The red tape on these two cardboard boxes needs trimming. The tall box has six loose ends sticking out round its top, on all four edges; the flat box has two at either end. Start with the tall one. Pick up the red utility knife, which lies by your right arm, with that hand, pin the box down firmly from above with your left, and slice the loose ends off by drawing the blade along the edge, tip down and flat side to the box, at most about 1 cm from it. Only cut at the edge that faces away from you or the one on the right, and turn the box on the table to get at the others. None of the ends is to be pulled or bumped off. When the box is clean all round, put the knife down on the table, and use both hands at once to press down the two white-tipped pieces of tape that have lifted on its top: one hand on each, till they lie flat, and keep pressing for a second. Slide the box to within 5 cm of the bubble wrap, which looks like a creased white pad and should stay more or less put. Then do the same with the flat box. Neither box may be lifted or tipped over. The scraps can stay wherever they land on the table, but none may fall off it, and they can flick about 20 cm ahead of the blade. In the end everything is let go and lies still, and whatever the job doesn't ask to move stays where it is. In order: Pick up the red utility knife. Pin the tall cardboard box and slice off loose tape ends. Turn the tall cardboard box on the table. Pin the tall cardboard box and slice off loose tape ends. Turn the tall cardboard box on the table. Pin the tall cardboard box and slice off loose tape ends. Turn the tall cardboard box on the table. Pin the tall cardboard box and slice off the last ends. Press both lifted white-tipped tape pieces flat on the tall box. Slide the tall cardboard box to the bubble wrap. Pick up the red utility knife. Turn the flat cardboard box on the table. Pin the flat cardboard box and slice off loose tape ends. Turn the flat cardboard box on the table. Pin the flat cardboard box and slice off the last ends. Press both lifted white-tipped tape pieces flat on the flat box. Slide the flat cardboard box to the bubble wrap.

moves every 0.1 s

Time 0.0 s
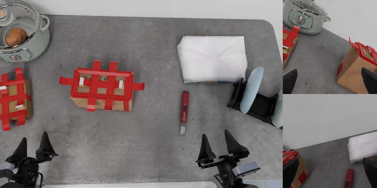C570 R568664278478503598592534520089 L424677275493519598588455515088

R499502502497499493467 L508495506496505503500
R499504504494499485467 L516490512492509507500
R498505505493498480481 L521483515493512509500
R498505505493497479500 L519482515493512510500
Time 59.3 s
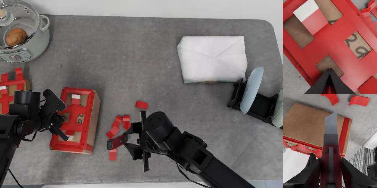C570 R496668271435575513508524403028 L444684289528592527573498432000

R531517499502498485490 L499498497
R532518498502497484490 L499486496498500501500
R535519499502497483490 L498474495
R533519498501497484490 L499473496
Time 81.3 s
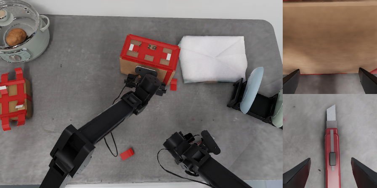C570 R563704265540589522551499414056 L519710342519567572597500474081

R509497499502499497500 L497503514
R509497499502499497500 L497504514
R508498499501500496500 L497504514
R508498499501500496500 L497504513
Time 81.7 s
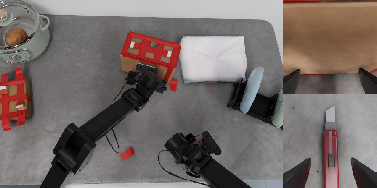C570 R564704265541588523552499414056 L520710344519567572597500474081

R508497499501500496500 L496504510
R507497500501500497500 L496504507
R506497500 L495504506
R506497499 L495504506
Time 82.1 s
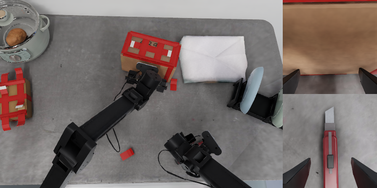C570 R565704265542588523551498414056 L520710345520567572597500474081

R506497499 L495504506
R505498499 L495504506
R503499500 L495504506
R502499500 L495504505
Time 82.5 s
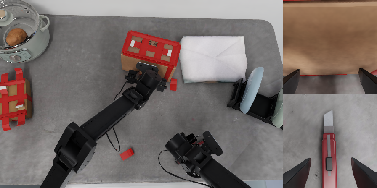C570 R566704265543587524551498414056 L520710346520566572597500474081

L495503503
L496503502
L496503501
L495503501
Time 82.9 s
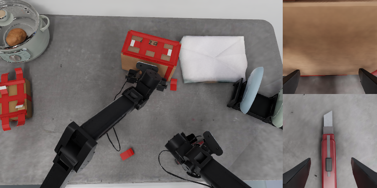C570 R566704265543587524551498414056 L520710346520566573597500474081

L495503501
L496502501
R506510505 L493498492
R513520510500499500500 L489494484
R510522511 L485483480
R505519510 L491468477501502497500
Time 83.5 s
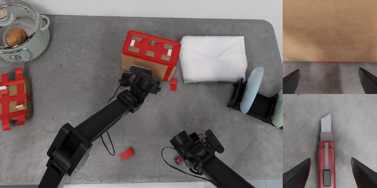C570 R570710267544587523551497414056 L511709342513567573598504478081

R502515508 L496467478501503496500
R501514506 L488475481499499495500
R500514505 L480481483496494494500
R500513504 L478483486495492493500
